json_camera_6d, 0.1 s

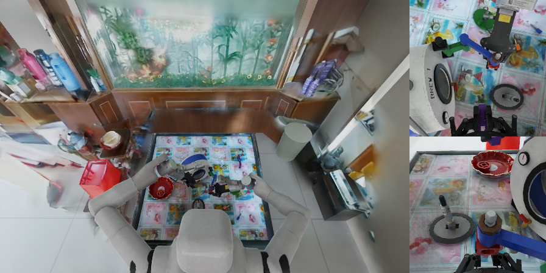R 39 356 1207, -87 31 37, 0 -77 64, 16. L -69 271 1117, 47 46 75, 26 75 -62, 11. Camera 1237, 1 -64 -77
{"right": {"position": [0.039, 0.356, 1.207], "rotation": [-0.486, -0.556, -0.674, -0.003, -0.770, 0.638], "gripper": 0.016}, "left": {"position": [-0.069, 0.271, 1.117], "rotation": [0.843, -0.484, -0.235, 0.256, 0.745, -0.616], "gripper": 0.011}}

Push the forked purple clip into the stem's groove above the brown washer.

{"right": {"position": [0.039, 0.357, 1.207], "rotation": [-0.485, -0.556, -0.675, -0.003, -0.771, 0.637], "gripper": 0.000}, "left": {"position": [-0.011, 0.272, 1.090], "rotation": [0.867, -0.379, -0.324, 0.102, 0.771, -0.629], "gripper": 0.000}}
